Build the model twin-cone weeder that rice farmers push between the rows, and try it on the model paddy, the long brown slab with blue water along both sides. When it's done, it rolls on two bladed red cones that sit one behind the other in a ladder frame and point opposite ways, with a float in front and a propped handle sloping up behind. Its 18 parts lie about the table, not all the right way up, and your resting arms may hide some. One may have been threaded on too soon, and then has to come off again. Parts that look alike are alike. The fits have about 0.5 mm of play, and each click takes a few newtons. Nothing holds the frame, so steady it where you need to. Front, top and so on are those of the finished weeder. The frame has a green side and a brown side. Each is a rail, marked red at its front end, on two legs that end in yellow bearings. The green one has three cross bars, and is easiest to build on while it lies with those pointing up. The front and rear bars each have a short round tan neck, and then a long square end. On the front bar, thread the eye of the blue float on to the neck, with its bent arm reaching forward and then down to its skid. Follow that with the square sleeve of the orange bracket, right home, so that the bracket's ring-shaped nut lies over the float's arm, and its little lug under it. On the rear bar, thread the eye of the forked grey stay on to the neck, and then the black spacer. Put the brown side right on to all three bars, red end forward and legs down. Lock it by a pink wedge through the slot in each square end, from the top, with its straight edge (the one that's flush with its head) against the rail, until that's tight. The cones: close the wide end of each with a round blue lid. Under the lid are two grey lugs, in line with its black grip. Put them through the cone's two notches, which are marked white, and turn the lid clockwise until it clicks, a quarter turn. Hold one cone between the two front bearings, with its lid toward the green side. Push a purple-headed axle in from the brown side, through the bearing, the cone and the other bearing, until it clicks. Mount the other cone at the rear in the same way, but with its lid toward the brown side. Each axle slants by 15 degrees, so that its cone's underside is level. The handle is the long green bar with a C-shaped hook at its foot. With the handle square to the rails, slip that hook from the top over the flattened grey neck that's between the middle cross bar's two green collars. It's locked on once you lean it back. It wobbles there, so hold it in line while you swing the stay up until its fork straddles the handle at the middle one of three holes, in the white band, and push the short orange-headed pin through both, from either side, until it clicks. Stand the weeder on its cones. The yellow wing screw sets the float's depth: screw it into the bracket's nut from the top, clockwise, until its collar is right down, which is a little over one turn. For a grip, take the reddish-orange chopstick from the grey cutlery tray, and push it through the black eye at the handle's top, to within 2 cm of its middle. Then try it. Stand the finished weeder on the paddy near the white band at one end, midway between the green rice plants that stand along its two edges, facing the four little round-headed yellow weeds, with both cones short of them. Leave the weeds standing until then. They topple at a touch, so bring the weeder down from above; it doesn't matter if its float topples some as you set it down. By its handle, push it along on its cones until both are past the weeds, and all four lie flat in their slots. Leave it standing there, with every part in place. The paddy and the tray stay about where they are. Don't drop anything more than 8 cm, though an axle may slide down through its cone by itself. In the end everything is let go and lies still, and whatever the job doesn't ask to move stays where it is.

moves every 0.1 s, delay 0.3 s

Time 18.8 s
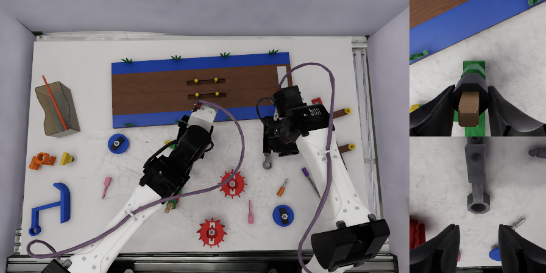C583 R556696264499600495600500496037 L499687278524573564594499465026

L500505500
L500505500
L500505500
L500505500
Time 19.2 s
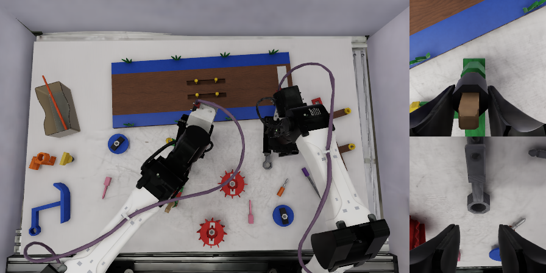C583 R556696264499600495600500496037 L499684278525571566594499465026

L500504500
L500504500
L500504500
L500504500
L500504500
L500504500
L500504500
L500504500
L500504500
R500487498500499500471 L501507501
R500475496499498500471 L502510502501500500500
R504470493500484498477 L501515502
R508471488500470496500 L501520501
R511479478500448492500 L499524499499499502504
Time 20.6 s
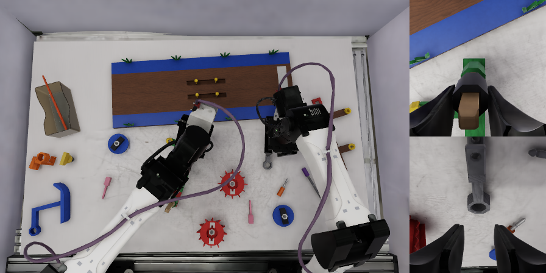C583 R556695264499600496600501496007 L500684278526571566594498465026

R514479473501433489500 L497526497497499503500
R515479470502427488500 L497523497497499503500
R515478474504426489500 L496520496497500503500
R516483481503428489500 L496517496497500503500
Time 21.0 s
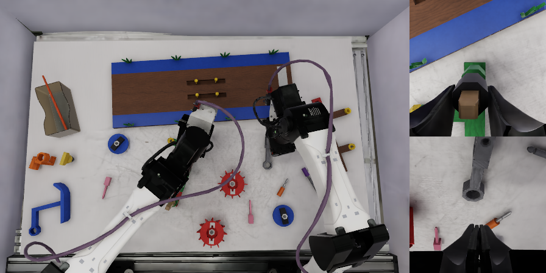C583 R556691261504600495595498531002 L501686279527569567594497465029

R516488485502429488500 L496516496498500503500
R514493488500428486500 L496515496497500503500
R511496489499427485500 L496515496497499503500
R502498491500428486500 L496513496497499503500
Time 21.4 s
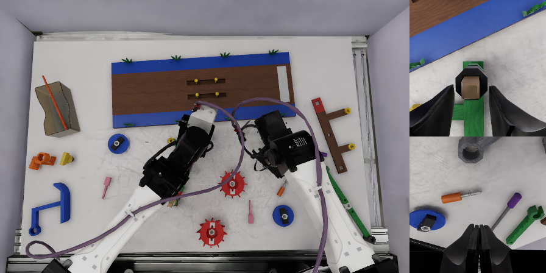C583 R558687252514599501553492584002 L500688279527569567594497465029

R494499493501430488500 L497511497498499502500
R483501499504441494500 L497507497
R475502503507451499500 L498503498
R458504512510463509500
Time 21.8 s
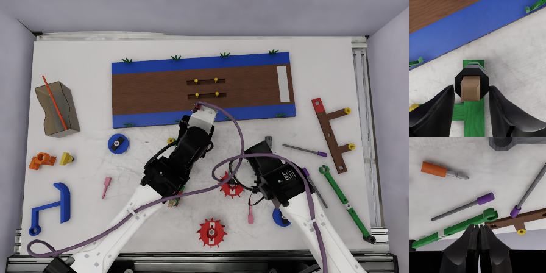C583 R558689245521597510488493599002 L500691279526571566594498465029

R443506516511470516500 L500498501
R424503518512473524500
R411501516512474530500
R404496510512473532500
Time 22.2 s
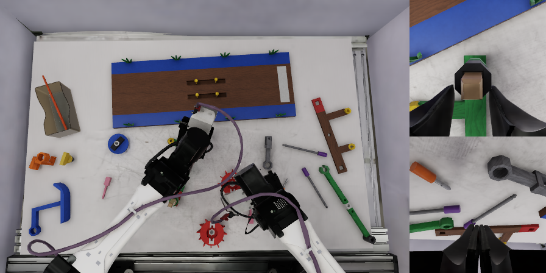C583 R550690244514597520451489587002 L500692278525572565594498465029

R402491505511473533500
R402485498511472533500
R402480493511472533500
R409485490510474530500
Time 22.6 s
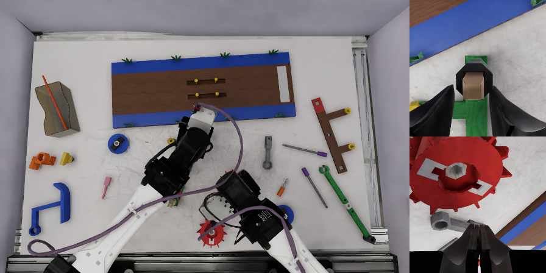C583 R522691247479593529436465568002 L499692278525572565594499466029

R416490490510477527500
R433513496507483519500
R448535500504489513500
R468546501501494506500
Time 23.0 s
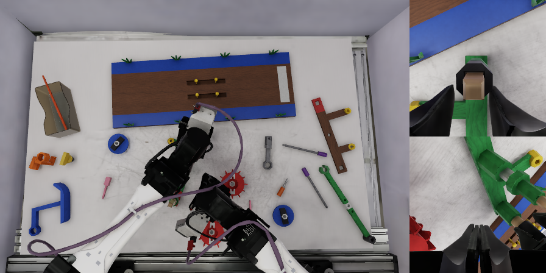C583 R496687243448581527434442548002 L499692278525572565594499466029

R483546500500496502500
R490525500501497503500
R492507501502498504500
R493498501502498505500
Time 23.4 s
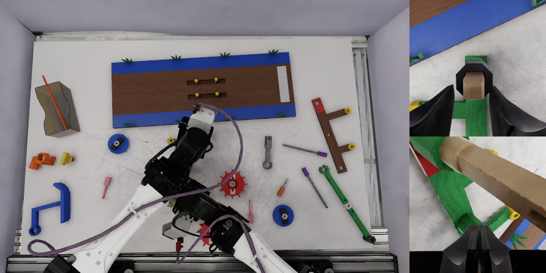C583 R486701241443579522433439543002 L499692278525572565594499466029

R494497500502498504500
R495499499501498503500
R496499499501498503500
R497500498
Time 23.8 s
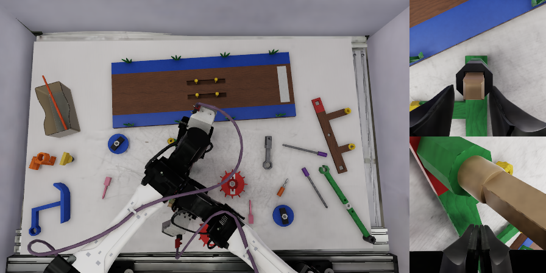C583 R484703242441578522434438542002 L499692278525572565594499466029

R498501498
hold
hold
hold
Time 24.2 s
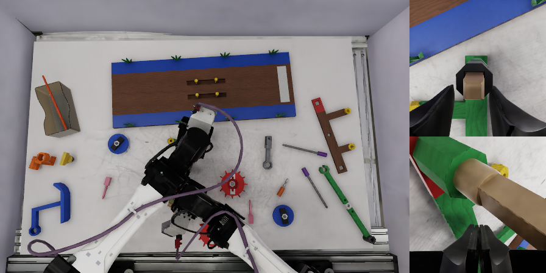C583 R484703241440577522434437541002 L499692278525572565594499466029

hold
hold
hold
hold
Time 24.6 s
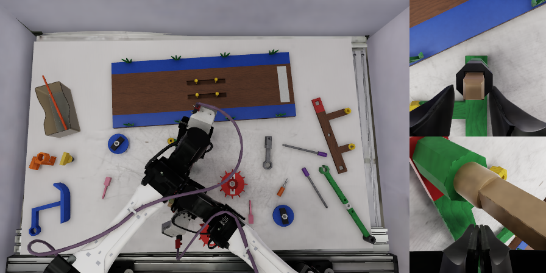C583 R483703241439576522435436540002 L499691278525571565594499466029

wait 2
R502502502 L501500501
R502503505500501500500 L502501502
R502504507 L503501504500501501500
R503507509500501501500 L504502505
R502509509 L504503505
R502511508 L503504503
R503512508 L501504501
R503511508 L499504499
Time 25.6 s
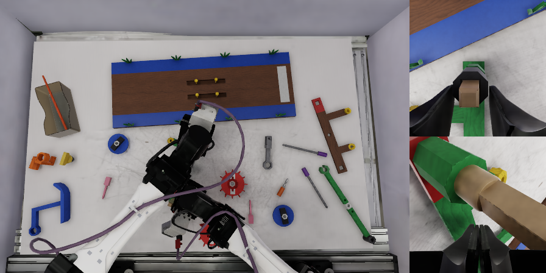C583 R483703241438576521435435540002 L501690280525571566594498466029

R503511508 L498504499
R503511507 L499504499
R504512506 L499504499
R505512506499502500500 L499503499
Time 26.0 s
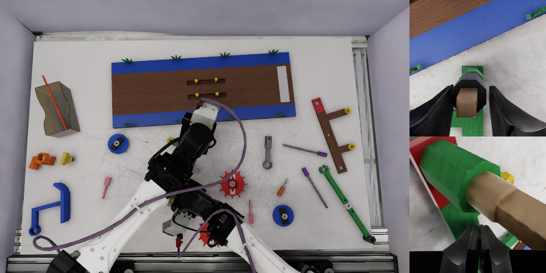C583 R483706242438576521435436540002 L501691281525571566594499466029

R506513505 L499503499
R506513505498502498500
R507513504498502498500
R508512504498503498500
